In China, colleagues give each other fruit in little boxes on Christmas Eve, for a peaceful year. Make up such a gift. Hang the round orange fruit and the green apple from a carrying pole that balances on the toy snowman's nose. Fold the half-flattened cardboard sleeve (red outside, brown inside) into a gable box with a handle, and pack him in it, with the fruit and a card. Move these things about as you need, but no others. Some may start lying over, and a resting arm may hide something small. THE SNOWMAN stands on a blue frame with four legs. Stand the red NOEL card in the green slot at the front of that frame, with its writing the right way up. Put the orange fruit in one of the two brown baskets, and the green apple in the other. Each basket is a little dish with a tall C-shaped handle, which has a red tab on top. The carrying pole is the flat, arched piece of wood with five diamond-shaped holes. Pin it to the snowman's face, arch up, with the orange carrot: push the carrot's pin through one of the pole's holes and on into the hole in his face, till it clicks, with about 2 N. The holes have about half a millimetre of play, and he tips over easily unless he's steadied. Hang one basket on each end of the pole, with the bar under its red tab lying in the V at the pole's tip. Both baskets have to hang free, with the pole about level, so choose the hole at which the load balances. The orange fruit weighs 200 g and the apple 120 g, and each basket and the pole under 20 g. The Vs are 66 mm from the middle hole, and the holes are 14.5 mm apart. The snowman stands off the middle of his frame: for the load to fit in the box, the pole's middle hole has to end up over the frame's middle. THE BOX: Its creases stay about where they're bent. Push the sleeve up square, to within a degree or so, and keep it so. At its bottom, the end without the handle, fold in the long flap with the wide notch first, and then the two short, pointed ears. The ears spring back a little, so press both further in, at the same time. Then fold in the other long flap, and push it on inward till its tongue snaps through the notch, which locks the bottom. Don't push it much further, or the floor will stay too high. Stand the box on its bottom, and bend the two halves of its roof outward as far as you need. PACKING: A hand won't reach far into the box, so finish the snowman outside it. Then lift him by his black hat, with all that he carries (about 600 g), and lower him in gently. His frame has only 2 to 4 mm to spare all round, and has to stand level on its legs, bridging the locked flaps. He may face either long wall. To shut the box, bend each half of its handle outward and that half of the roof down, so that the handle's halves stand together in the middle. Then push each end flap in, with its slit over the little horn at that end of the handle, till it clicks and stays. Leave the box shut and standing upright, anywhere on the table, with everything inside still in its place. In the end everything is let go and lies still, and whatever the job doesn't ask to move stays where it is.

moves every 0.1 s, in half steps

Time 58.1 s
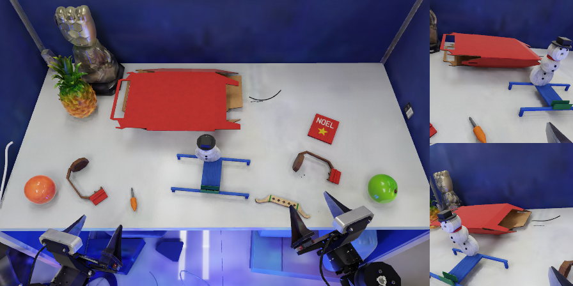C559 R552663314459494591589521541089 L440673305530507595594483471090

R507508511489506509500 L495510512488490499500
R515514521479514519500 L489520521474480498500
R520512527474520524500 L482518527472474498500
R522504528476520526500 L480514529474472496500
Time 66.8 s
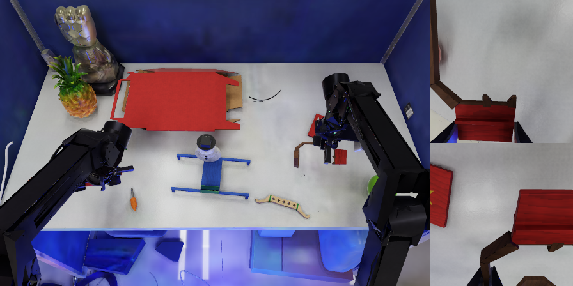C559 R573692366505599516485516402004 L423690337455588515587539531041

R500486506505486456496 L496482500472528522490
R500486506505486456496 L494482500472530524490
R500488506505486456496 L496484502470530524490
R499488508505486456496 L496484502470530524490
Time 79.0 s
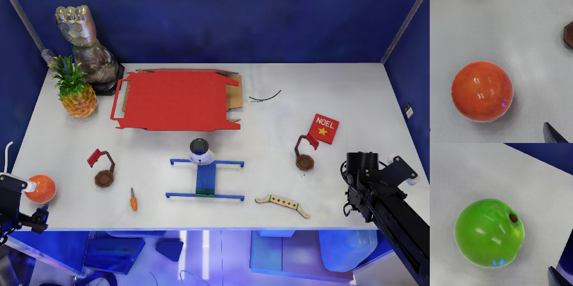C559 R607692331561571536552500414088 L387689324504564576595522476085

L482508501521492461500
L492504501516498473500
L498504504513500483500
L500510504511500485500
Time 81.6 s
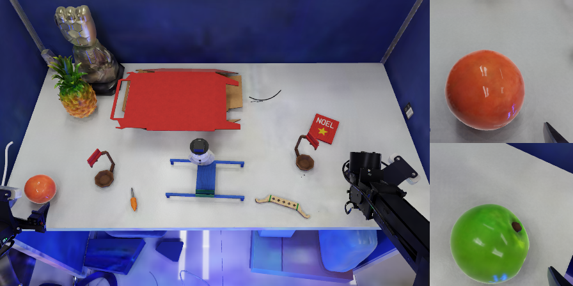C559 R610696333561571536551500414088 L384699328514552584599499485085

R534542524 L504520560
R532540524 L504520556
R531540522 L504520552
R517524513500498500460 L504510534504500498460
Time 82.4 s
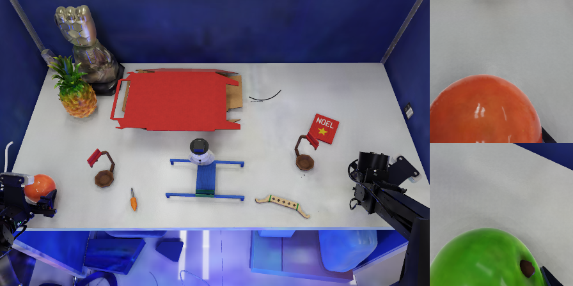C559 R616704338560571536552500414076 L385704338513552585599499486071

L502494506504502500460
L502494506
L502494506
L502494506
L502494506
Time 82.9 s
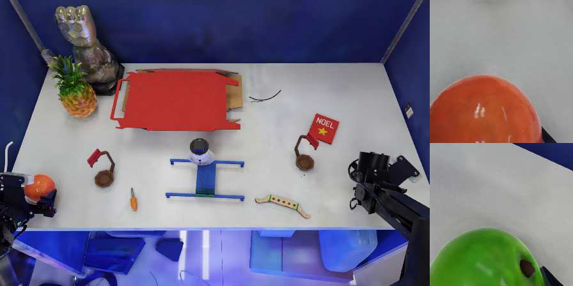C559 R616704338560571537552500414076 L385704338513551585599499486071

R498460500 L504452504
R498418498500498500490 L506410502
R492426501504490496490 L534426498508514497490
R484462503506480496490 L565474490510524495490
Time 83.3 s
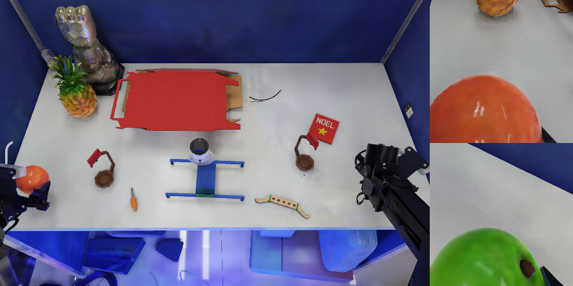C559 R616693338559570540555502417076 L387694338515549586599500483071

R480492499502480498490 L571506485507524490490
R479490509506478496490 L571500491512526495490
R479492513510476497490 L571496495518526499490
R477494512512472497490 L579502491518530497490
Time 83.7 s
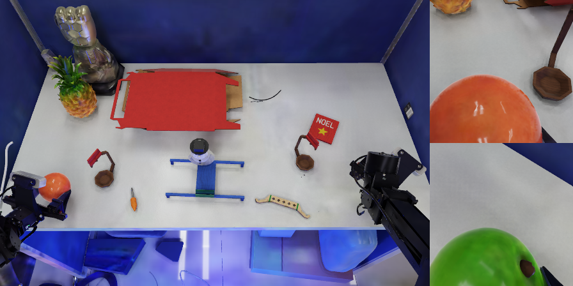C559 R612694338554569548565503424076 L399697335526546585596497472071

R477494512512472497490 L581502489518530495490
R477492514512472495490 L579504489518530495490
R477490514512474495490 L579504489518530495490
R473492516514468495490 L551496493512520497490
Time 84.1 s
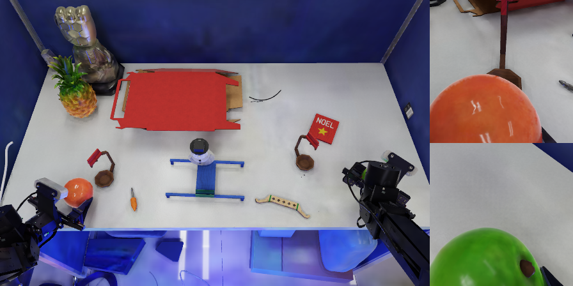C559 R608695339545566561577505437076 L413700333542538583590498456071

R469492518516462495490 L522490499508510499490
R465492518516458495490 L506490502506504498490
R463488520518458495490 L506492500504504498490
R463488520518458495490 L506494498
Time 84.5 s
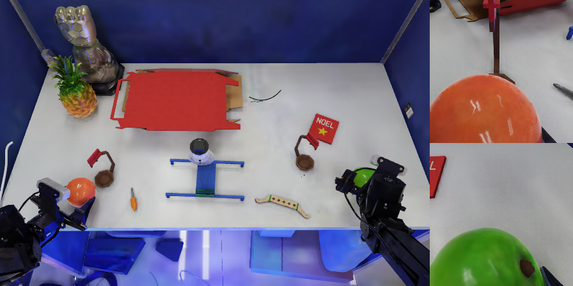C559 R602696340529560574590508458076 L415699333544536583588499453071

R461490519518458495490 L506496498
R461490519518458495490 L506496496
R461492517518458495490 L506496496
R461490517518456495490 L506496496
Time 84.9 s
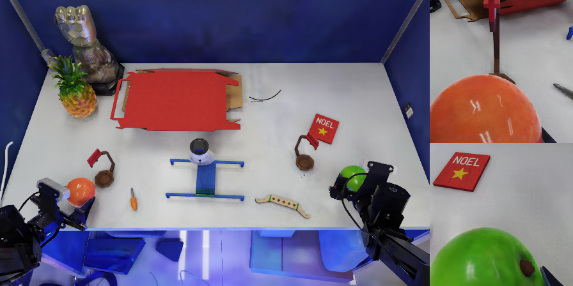C559 R595697342510554584598509482076 L415699333544536583588499453071

R459490515518456495490 L506496498
R457490515518456495490 L506496498
R457492513518456495490 L506494498
R457490513518456495490 L506494498
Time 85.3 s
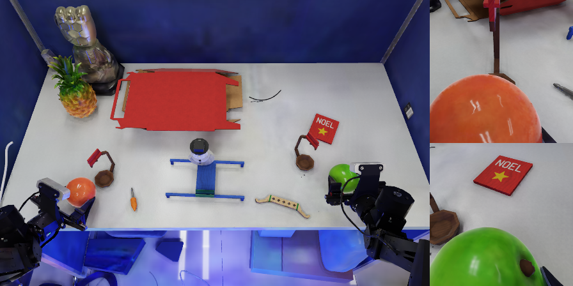C559 R588699344486546588599508511076 L415699333544536583588499453071

R455490511518456495490 L506496498
R459490511516458495490 L506494498
R465490512516464497490 L506494498
R469490508514470497490 L506494498
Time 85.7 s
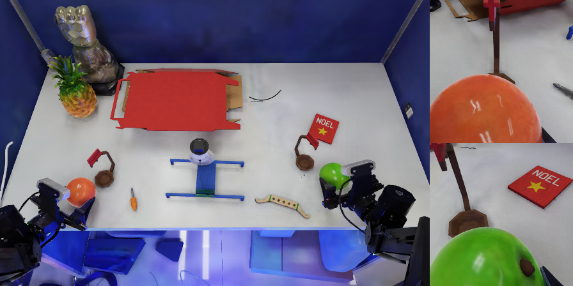C559 R582699346468540586594505533076 L415699333544536582588499453071

R480488505510480499490 L506494498
R482488505510482499490 L506494498
R480492505510480499490 L506494498
R476494504510478499490 L506496498
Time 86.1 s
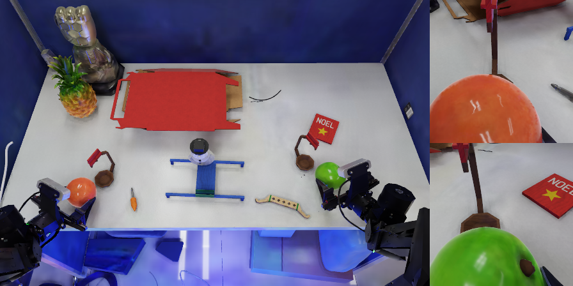C559 R579699346460538583590502543076 L415699333545535582588499452071

R476492504510476499490 L504496498
R480490503508480499490
R486490499506488500490
R490494497504492502490
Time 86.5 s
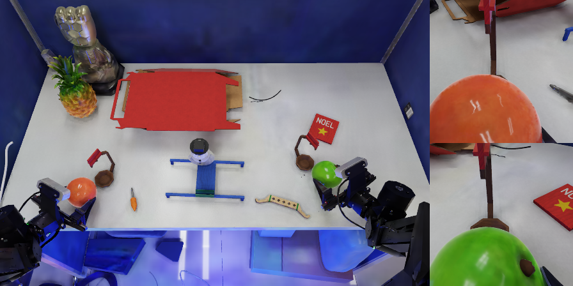C559 R578699347454536581587500550076 L416698333545535582588499452071

R492494499502494502490
R492494499502494502490
R492492499
R492494497
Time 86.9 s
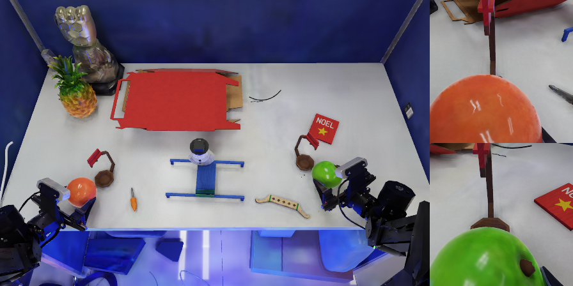C559 R578699347453536581587500550076 L416698333546534582588499452071

R492494499
R492492499
R492492499
R492492499
R492492499
R492494497
R492492497
R477488518 L513502521
R461482539502498502490 L523502544500498500490
R461486549 L522502554
R469490548 L515500551502494502490
